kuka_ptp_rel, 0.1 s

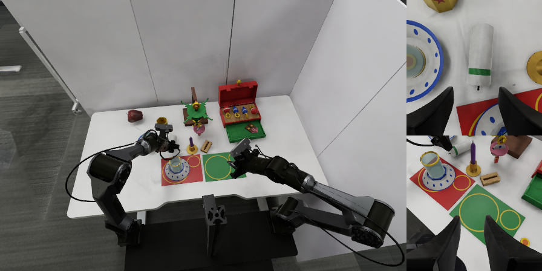R joints 46 54 -31 -3 26 6, 195 -120 212, 52 49 -70, 68 -73 0, 29. L joints -27 103 -53 14 23 -24, 360 164 67, 38 -6 -92, -18 -98 -1, 52. Camera -181 10 975, 55 -2 -84, -7 -100 -1

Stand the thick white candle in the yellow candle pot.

R: GRIP(29.6)
L: PTP_REL {A1 -0.16, A2 -0.04, A3 -0.08, A4 0.63, A5 0.14, A6 -0.92}
L: GRIP(52.5)
